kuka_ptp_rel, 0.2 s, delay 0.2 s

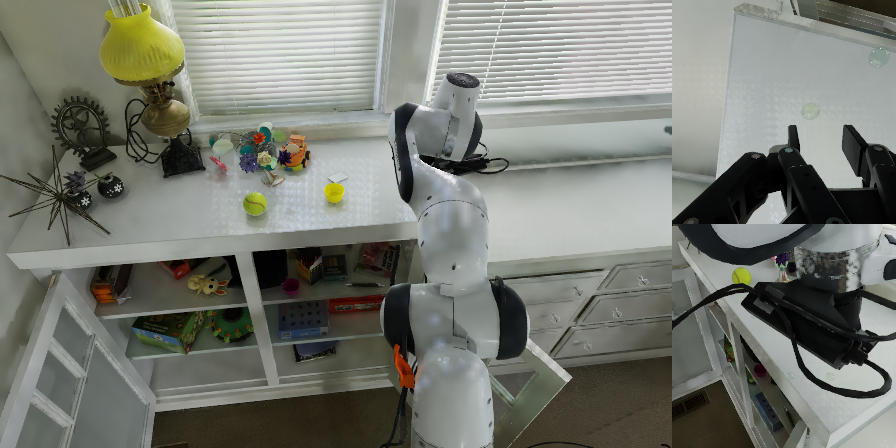R joints -22 36 -15 -53 14 100 -30, 678 -378 72, 21 -3 -98, 8 100 -1, 37. Camera -16 192 793, 64 -29 -71, -41 -91 1

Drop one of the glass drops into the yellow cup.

PTP_REL {A1 0.18, A2 0.32, A3 0.06, A4 -0.96, A5 -0.04, A6 1.03, A7 -0.04}
GRIP(37.1)
